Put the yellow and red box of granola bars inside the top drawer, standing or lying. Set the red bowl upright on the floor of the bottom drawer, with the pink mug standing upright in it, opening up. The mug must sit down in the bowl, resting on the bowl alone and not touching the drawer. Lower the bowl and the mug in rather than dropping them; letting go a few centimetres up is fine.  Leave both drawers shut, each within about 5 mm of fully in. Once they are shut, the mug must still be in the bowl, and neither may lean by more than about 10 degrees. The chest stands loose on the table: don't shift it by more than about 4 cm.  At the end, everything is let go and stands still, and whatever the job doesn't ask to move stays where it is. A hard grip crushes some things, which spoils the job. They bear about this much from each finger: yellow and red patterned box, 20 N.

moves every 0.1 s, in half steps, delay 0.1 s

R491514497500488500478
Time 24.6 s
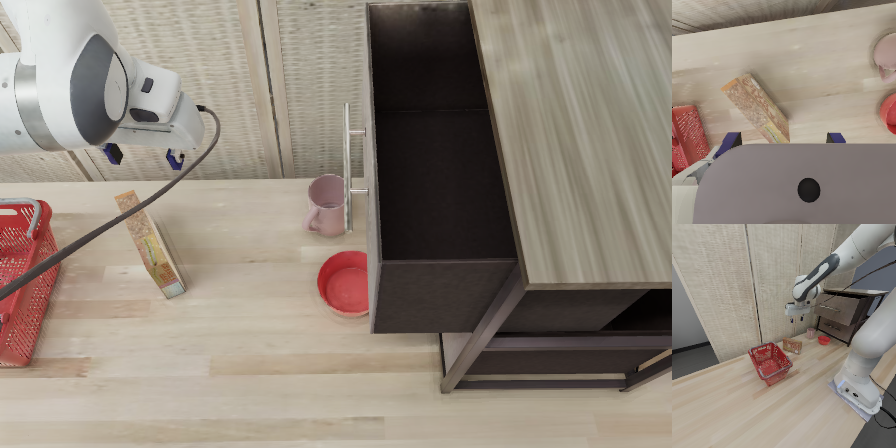C559 R430652367500600506599501488079e439549256

R481526493497476499478
R471542488497462499488
R464554485497452499500
R460560486497448499500
R460562486497446499500
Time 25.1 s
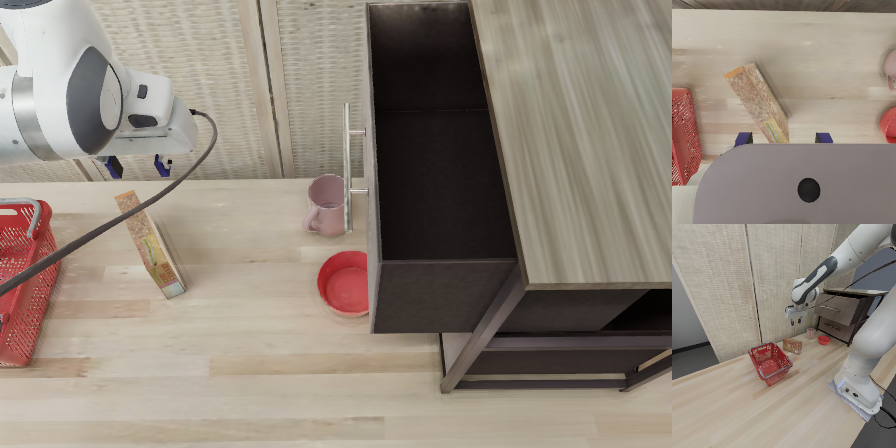C559 R425658365500600503600499509058e438549258

R460562486498446501500
R460564486498444501500
R462568486498448501500
R466570489498456501500
R471564492499462503500
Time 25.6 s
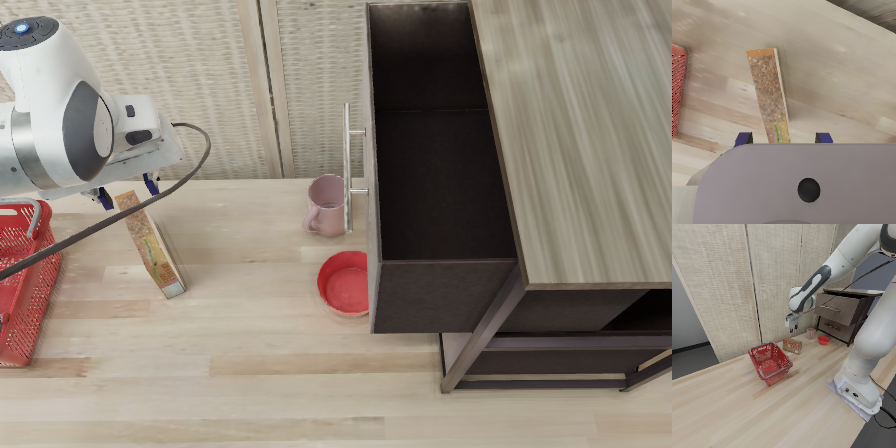C559 R418670362501600500591499541058e436550265

R481546496501476502500
R488538500502486503500
R494532502504492502500
R496530501504494502500
R496528501
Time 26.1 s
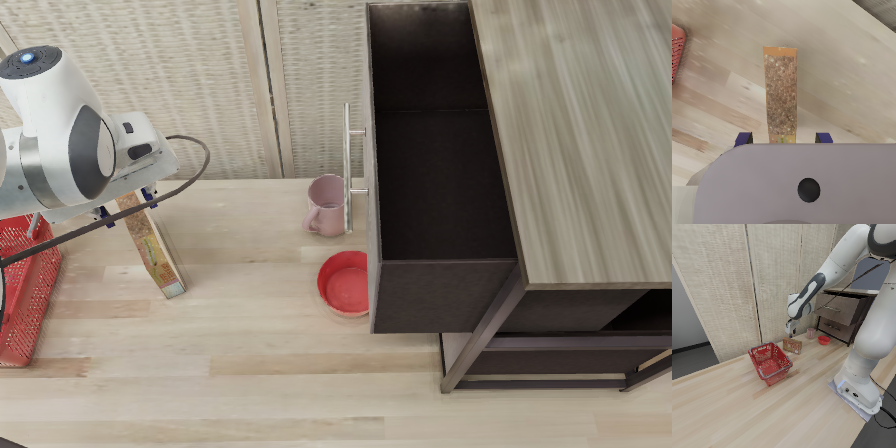C559 R416678361501600499587500550058e435551270

R496526501
R496524501
R496522501
R496522501
R496518501
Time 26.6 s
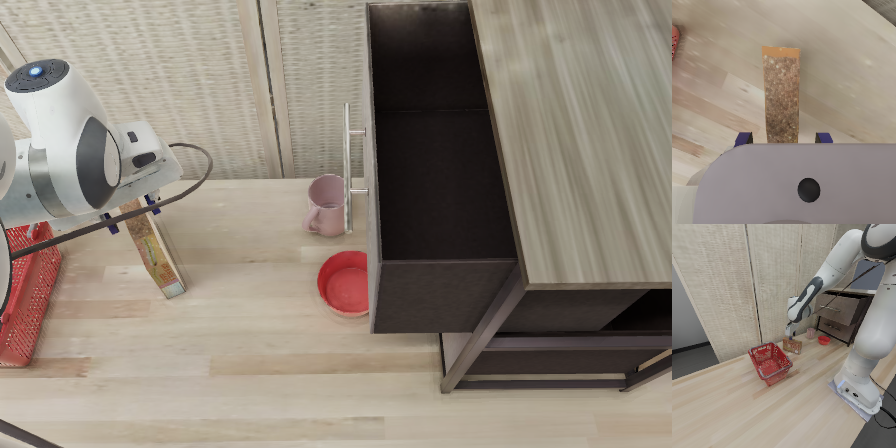C559 R416682361501600499587500550058e434552274

R496512501
R496506501
hold
hold
hold
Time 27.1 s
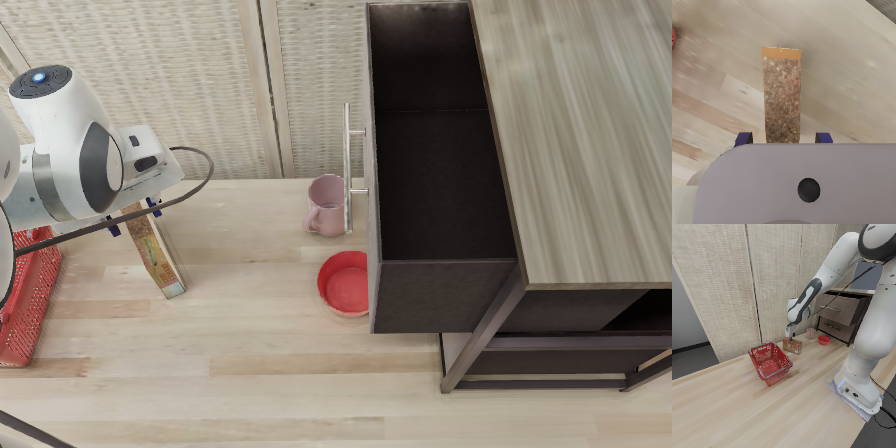C559 R416684361501600500586499551058e434553275

hold
hold
hold
hold
hold
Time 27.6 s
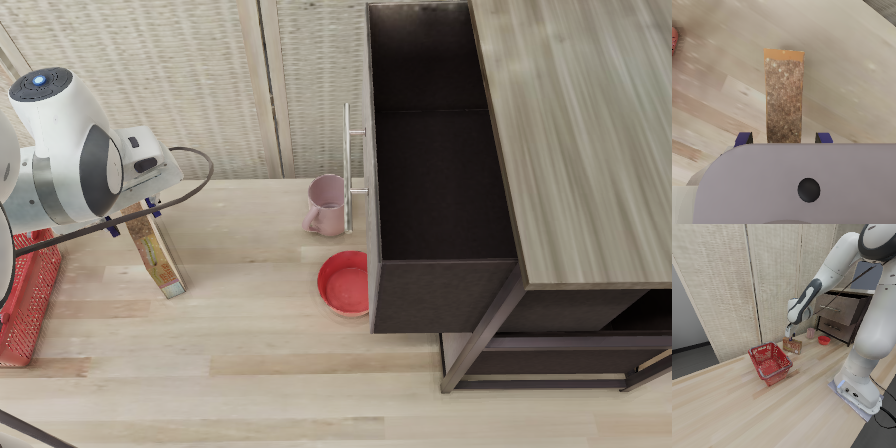C559 R415684361500600500586500551058e434553275

R502522499
R502548499
R502570499
R500586500
R501568504
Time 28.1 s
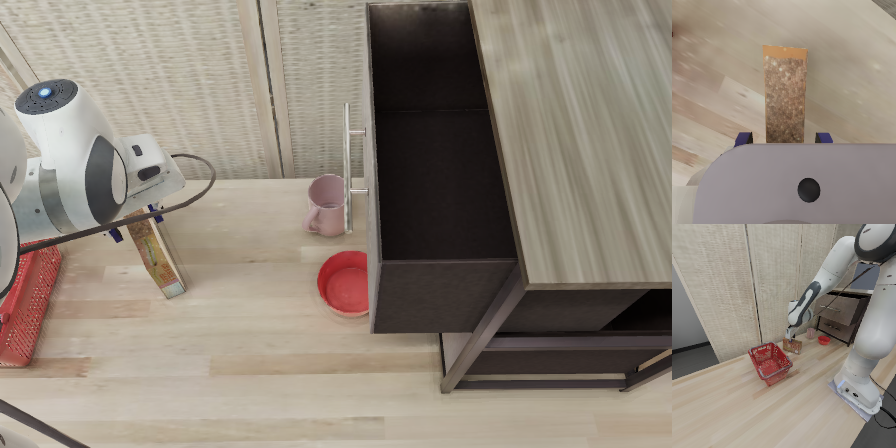C559 R416690360500600501586499551058e433554278

R499546506
R500522507497500499495
R499506510498500501495
R499500513500500500494
R499500513500500500494
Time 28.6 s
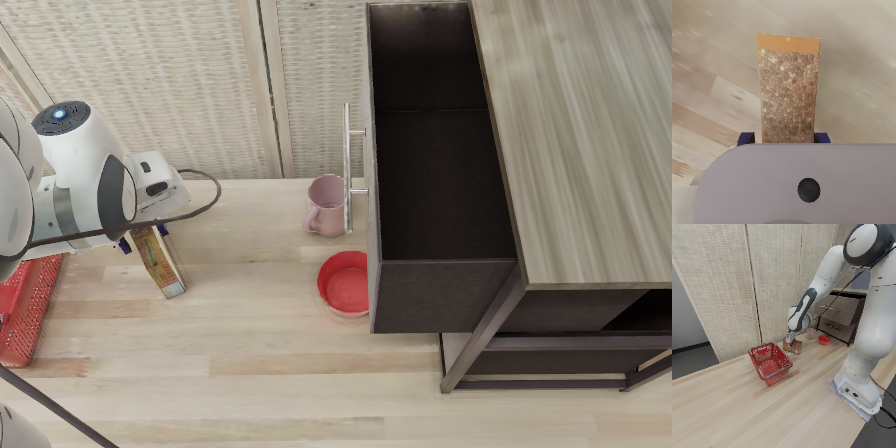C559 R416696360500600500586500551053e432556284

R499500510500500500494
R500502507499500498494
R501504504497500499494
R501506502497500499494
R502504499497500499494
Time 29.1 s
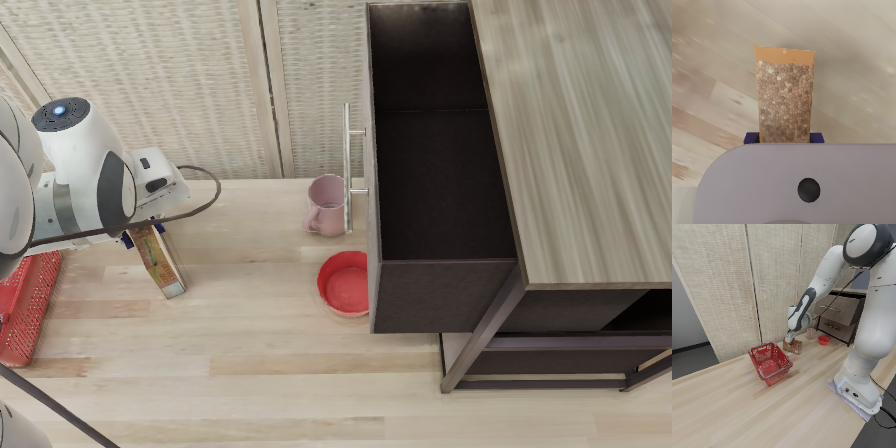C559 R415696361500600501586500551042e432556284

R502502499497500499494
R502500499497500499494
R502498499500500500494
R502496499500500500494
R501496497500500500494
